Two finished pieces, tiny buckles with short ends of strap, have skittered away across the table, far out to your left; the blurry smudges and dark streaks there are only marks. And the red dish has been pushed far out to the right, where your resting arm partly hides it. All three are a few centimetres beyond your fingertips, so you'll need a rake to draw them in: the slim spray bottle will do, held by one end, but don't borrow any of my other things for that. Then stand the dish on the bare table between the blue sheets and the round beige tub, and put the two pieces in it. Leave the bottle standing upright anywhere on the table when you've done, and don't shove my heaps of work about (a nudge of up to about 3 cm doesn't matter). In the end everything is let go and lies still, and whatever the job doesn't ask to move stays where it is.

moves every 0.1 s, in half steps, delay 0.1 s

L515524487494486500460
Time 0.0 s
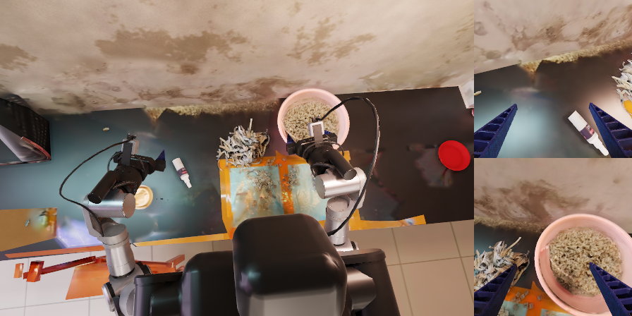C576 R560727334481559578597499525104e579721229 L425730318513562578598503482103e427713207

L532548474488474497460
L563576459483464493472
L570592449478452494492
L582598446479452492500
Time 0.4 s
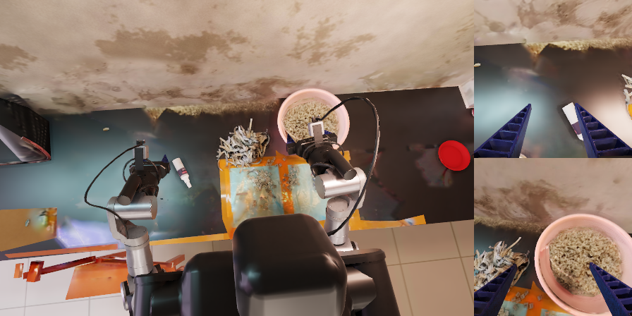C576 R560727334481559578597499525104e579721229 L432744311491571570599500512062e439718205

L582598446479452492500e585518488
L570584453481460492500e548506496
L557570462482470495500
L538548475488480497500
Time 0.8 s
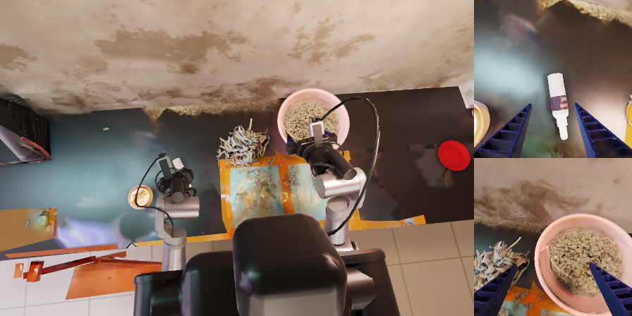C576 R560727334481559578597499525104e579721229 L444761301474580555590500543062e454722203

L527534484492486497500e495500508
L513516491496492500500e479500506
L504504498
hold
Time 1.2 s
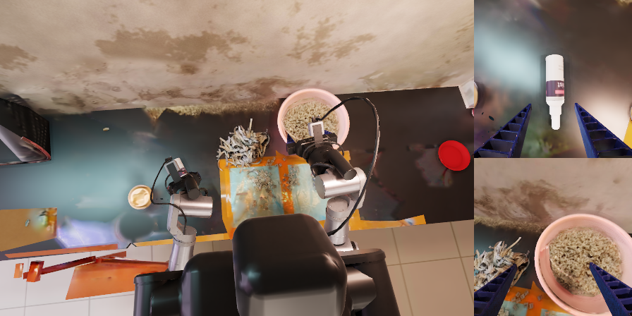C576 R560727334481559578597499525104e579721229 L448765299472582550588501548062e456722204

hold
hold
L497522512500500500487
L492546523500500500487
L491554517498500500493e461496515
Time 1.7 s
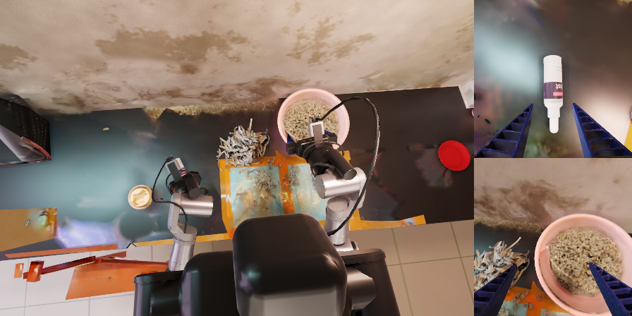C576 R560727334481559578597499525104e579721229 L447770302472582551588500548050e454722205

L493548510e451494512
L495534508
L500524504
L500512502500500500460e478496504
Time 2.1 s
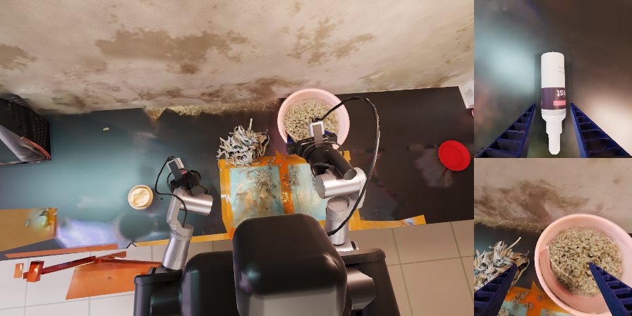C576 R560727334481559578597499525104e579721229 L446777303472582550588501548050e449722207

L500504500500500500460e478496504
L500500502500502500464
L502500500500500498469
L502500500500500500469
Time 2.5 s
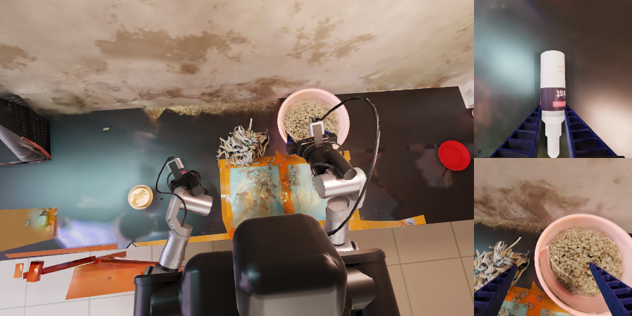C576 R560727334481559578597499525104e579721229 L446778303472582550588501548031e447721208

L502500500500500500469
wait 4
L498472502501490488490
L496444502502478476490
L477438510504470468490e470494522
L467452512505466462490e458490523
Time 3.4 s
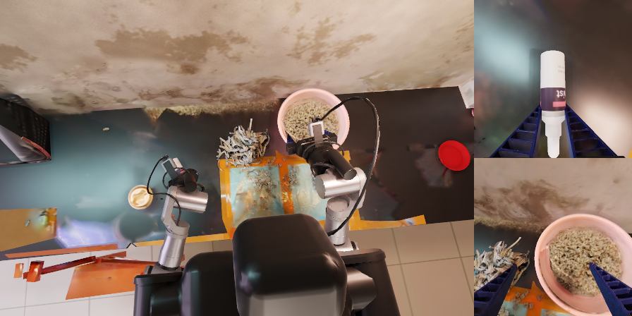C576 R560727334481559578597499525104e579721229 L446771303480586546579487560031e446721210

L447462514503464464490
L449466514503462460490
L445468512503460460490
L445470512503462462490e461486515
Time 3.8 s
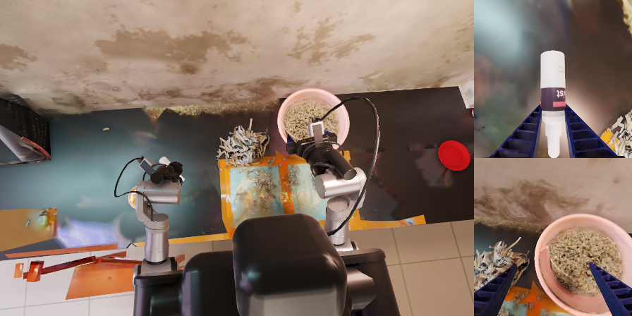C576 R560727334481559578597499525104e579721229 L437764305493590544554466577031e440719214

L445472512503462462490e451482514
L441472512503462462490
L447476512501462460490
L445480512501462460490
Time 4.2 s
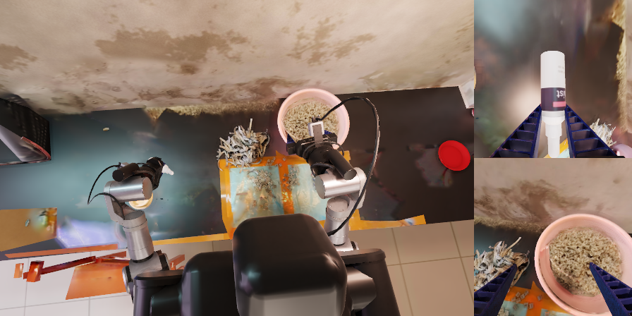C576 R560727334481559578597499525104e579721229 L427759307508589545518454587031e434717217

L447484512503462460490e469484510
L449488510501462460490e468484504
L449492506501464462490
L453492508501462460490
